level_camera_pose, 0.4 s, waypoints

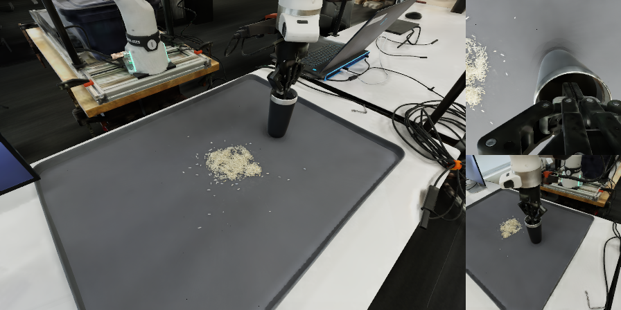R 141 335 549, 0 100 0, 73 0 68, 3. Camera 463, 1 72 69, 100 -2 0
R535584387500600500573500568003

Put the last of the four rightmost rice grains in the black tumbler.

R535582387500600500573500568019
